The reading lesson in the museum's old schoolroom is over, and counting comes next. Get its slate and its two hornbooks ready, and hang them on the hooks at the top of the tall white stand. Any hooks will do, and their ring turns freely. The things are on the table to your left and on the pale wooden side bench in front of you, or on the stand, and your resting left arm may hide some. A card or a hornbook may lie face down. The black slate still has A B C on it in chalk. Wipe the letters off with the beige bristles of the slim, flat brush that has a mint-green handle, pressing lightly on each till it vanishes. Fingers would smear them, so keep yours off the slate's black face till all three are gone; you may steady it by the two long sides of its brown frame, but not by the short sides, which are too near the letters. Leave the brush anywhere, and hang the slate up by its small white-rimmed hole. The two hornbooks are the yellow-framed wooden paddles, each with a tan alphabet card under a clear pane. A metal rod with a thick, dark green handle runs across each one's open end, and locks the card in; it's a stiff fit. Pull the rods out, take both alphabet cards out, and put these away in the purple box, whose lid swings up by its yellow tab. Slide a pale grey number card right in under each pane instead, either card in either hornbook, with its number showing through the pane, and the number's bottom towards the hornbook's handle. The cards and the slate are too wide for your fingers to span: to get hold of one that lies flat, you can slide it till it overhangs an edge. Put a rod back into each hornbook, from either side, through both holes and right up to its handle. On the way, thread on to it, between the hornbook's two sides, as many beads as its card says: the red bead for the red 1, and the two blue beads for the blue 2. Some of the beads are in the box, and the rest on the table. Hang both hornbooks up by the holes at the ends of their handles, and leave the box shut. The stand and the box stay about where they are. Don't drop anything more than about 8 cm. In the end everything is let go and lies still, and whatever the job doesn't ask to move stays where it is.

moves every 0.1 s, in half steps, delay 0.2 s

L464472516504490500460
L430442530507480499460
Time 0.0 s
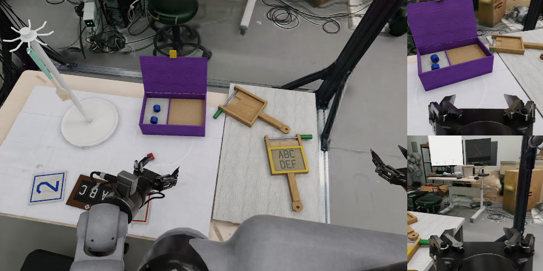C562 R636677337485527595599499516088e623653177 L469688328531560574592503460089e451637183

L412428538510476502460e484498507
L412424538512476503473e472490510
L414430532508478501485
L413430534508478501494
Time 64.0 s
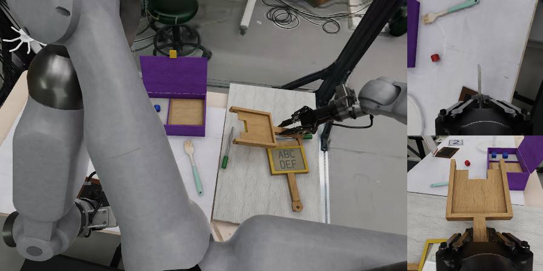C562 R557691357423563495494500600022e652591296 L435682295503595532508532405004e468539312

L494492526480496501498e539476483
L497490533487496499498
L497492523480490496498
L491492529481494499498e522498498
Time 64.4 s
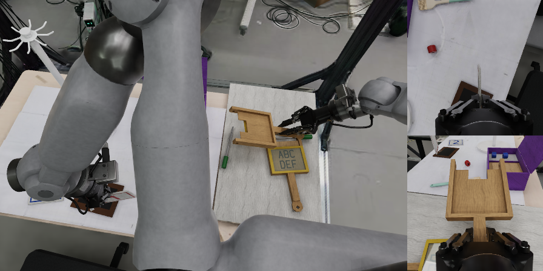C562 R557691357423563495494500600022e652591296 L433680301502599512517512402004e488538315

L494496519491496501498e494480483
L498496521494498500498
L503496514490494498498
L497496518489496500498e480478479
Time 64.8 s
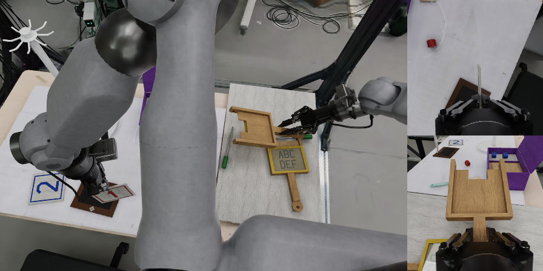C562 R557691357423563495494500600022e652591296 L431679304502600501522500402004e492537314

L499496514489498500498e464468471
L503496525493496495498
L500496522493496497498
L497498514e467478476
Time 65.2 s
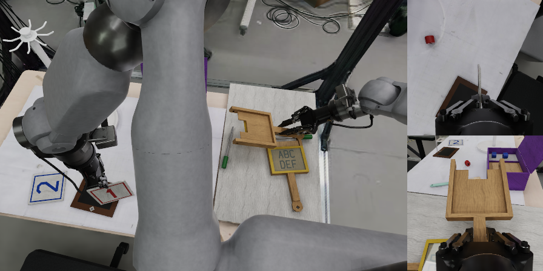C562 R557691357423563495494500600022e652591296 L431678306502600492526492404004e488534311

L500502504e467476474
L510500508
L505500504
hold
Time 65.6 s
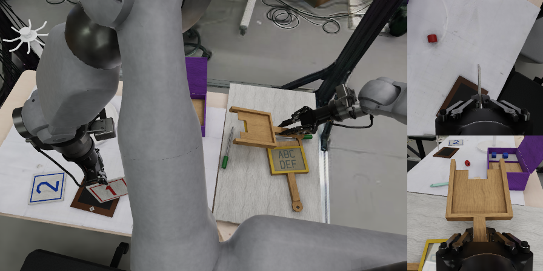C562 R557691357423563495494500600022e652591296 L430677307503599489528489405004e484531308

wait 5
L524498520513506499498
R499500502501500498490 L546496540527512496498
L542496523519508495498e469456442
L543496522519508495498e453452429
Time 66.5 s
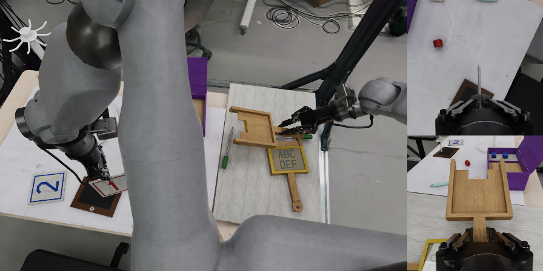C562 R557691357423563495494500600022e652591296 L433677312503600497524496403004e484529306

L558494545531512493498
L545496527519508495498
L543496522519508497498e452476442
L551494540529514497498e437474432
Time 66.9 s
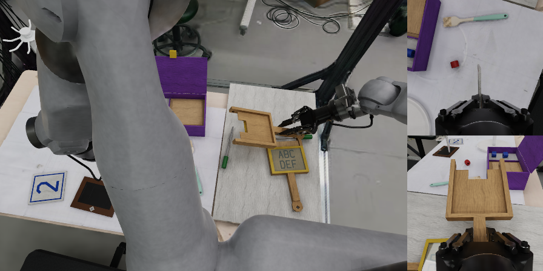C562 R557691357423564495494500600022e652591296 L441676319506599514517512402004e479522295

L551496529523510492498
L544498524520510493498
L552494538528512494498
L543498522517508494498e464500477
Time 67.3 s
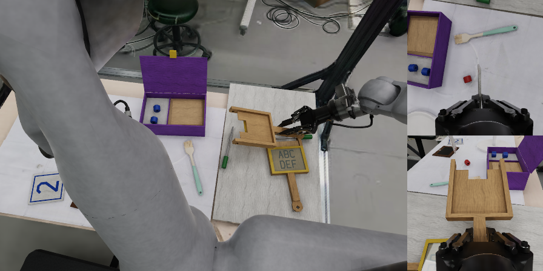C562 R556691357423564495494500600022e652591296 L449674326510595530510529405004e471519286

L542498519517512494498e458504481
L552494538530518495498
L557496536529520492498
L556496531528522490498
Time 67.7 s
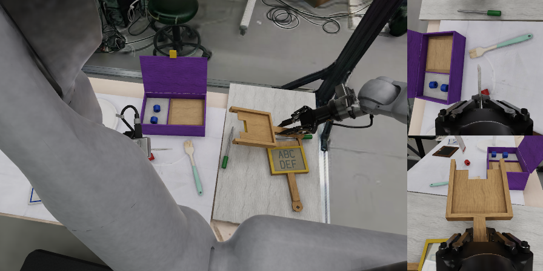C562 R556691357423564495494500600022e652591296 L457673333515588545502546411004e463519283

L546498531528524490498
L542500525523524490498
L531500525523526492498
L529498525523528492498
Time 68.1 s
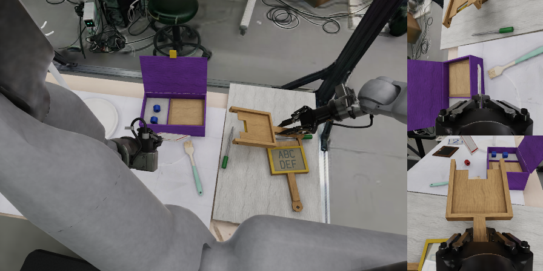C562 R556691357423564495494500600022e652591296 L469671341530575559491564424004e451525283

L523500522521528491498
L524500520521530491498
L520500519518530492498
L517500517516532491498
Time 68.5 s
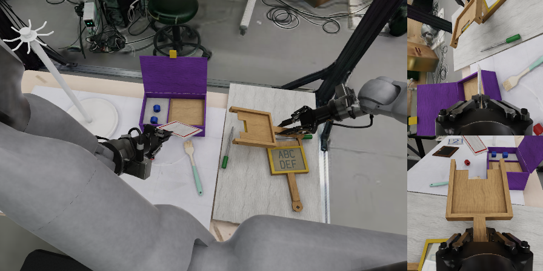C562 R556691357423564495494500600022e652591296 L476670346548562562480577439004e440534285

L513500516516534491498
L511500515516532493498
L509500514516532493498
L510500513516534493498
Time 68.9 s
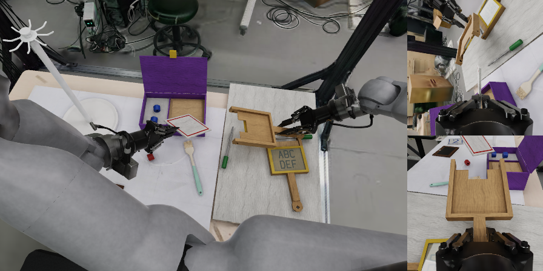C562 R556691357423564495494500600022e652591296 L480669349566551555471585455004e431543286

L506502513515534495498e478546517
L506500511513534494498e481544520
L507502509513534494498
L506502511513534494498
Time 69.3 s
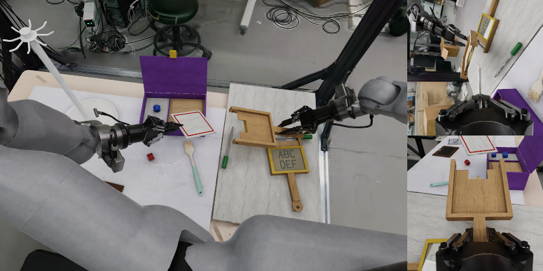C562 R556691357423564495494500600022e652591296 L483669350581542540466590473004e425552288

L508502512514534493498
L510502513516534493498
L513504512513534494498e513544553
L517504511513536494498e525540562
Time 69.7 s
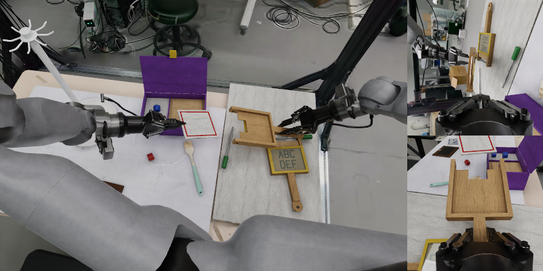C562 R556691357423564495494500600022e652591296 L486668351591535521466594492004e421562292

L521512506510526497498
L521514506504510500498
L522512498500506500498
L520508499501506498498
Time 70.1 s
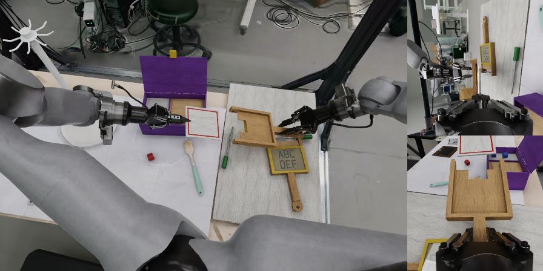C562 R556691357423564495494500600022e652591296 L490669353595531505469595507004e424569300

L515506500e499516504
L512506498500504500498e494514500
L512506498501504498498
L512506498501504498498
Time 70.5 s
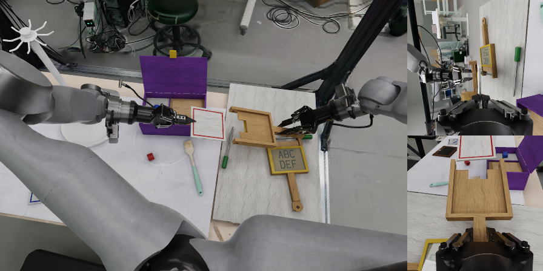C562 R556691357423564495494500600022e652591296 L493670354595531502469595509004e425571303

L512506496500504500498
L508504497
L503502497
L501504496
